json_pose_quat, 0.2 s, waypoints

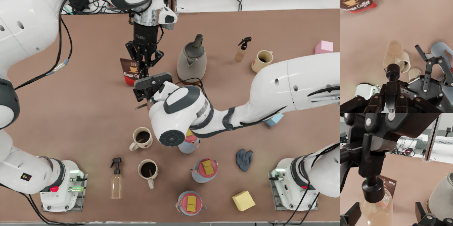R 336 94 293, 81 24 -53, 30 -95 2, 86. L 331 113 386, -37 17 -91, -41 -91 0, 15. Camera -89 8 1036, 36 2 -93, -1 -100 -2
{"right": {"position": [0.336, 0.094, 0.293], "rotation": [0.065, -0.864, -0.136, -0.481], "gripper": 0.086}, "left": {"position": [0.331, 0.113, 0.386], "rotation": [0.045, -0.956, 0.204, 0.205], "gripper": 0.015}}

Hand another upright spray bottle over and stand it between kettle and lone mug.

{"right": {"position": [0.338, 0.111, 0.281], "rotation": [0.071, -0.869, -0.133, -0.471]}, "left": {"rotation": [0.046, -0.956, 0.203, 0.205], "gripper": 0.000}}
